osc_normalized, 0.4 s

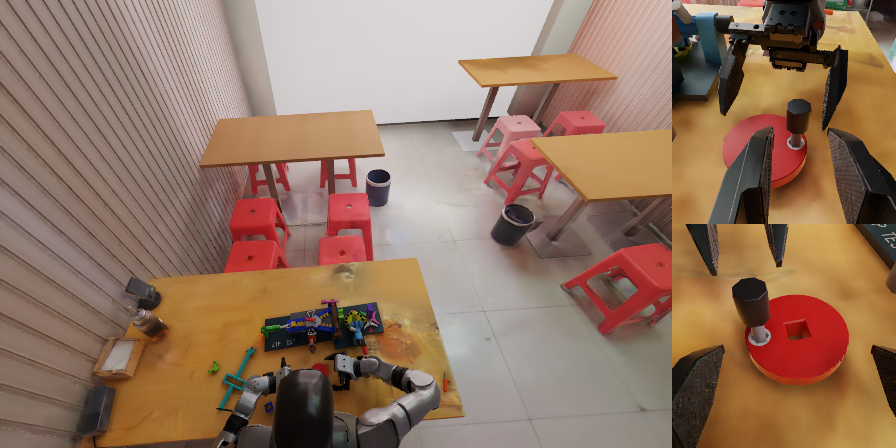R 205 -19 28, 7 91 -41, 100 -9 -1, 81. L 180 34 60, 11 -96 -25, -99 -12 0, 30. Camera -74 -67 1085, 67 -2 -74, -6 -100 -3

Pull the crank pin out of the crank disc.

[0.010, 0.126, -0.059, 0.000, 0.000, 0.000, -1.00, 0.010, -0.137, -0.030, 0.000, 0.000, 0.000, 0.30]
